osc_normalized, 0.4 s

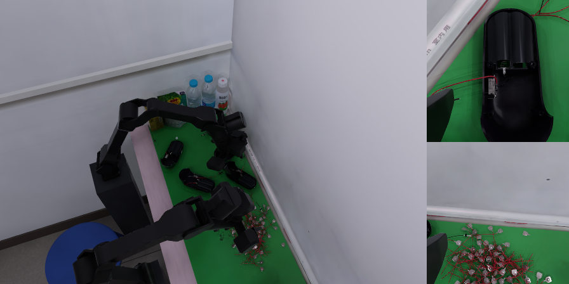R 356 -225 278, 77 1 -64, 2 -100 1, 86. L 443 37 81, 26 -45 -86, -85 -52 2, 79. Camera 122 -499 1166, 22 50 -83, 92 -39 1

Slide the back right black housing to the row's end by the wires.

[0.000, 0.000, 0.000, 0.000, 0.000, 0.000, -1.00, 0.017, -0.068, -0.124, 0.003, -0.003, 0.017, -0.83]
